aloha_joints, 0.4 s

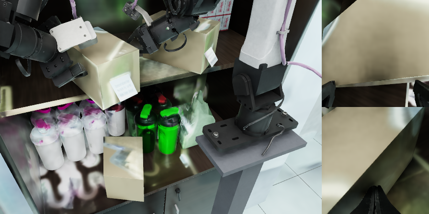R joints 7 94 36 8 -47 -28, 326 -146 531, 35 78 -52, 84 -50 -18, 0. L joints -48 94 42 17 -2 45, 291 -11 548, 56 -59 -58, -79 -18 -59, 85. Camera -287 29 830, 72 -33 -61, -40 -92 3
[-0.844, 1.647, 0.730, 0.297, -0.032, 0.777, 0.95, 0.127, 1.633, 0.636, 0.142, -0.817, -0.484, 0.00]

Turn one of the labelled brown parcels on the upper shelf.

[-0.819, 1.670, 0.692, 0.329, -0.049, 0.792, 0.94, 0.114, 1.659, 0.646, 0.137, -0.783, -0.253, 0.00]
